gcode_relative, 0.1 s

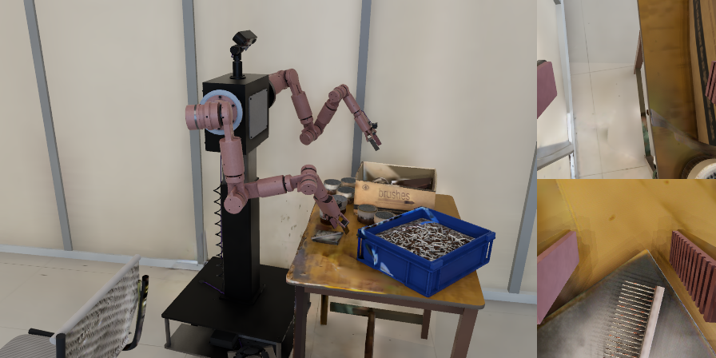R 476 -127 18, 31 45 -84, 83 -56 1, 56. L 551 442 199, 58 0 -82, -1 -100 0, 81. Base. Camera 742 -1853 856, -29 89 -34, 95 31 0

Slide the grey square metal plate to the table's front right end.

T1 G91 G1 X-2.3 Y-0.8 Z-0.1 A0.1 B0.0 C0.6 S55.5
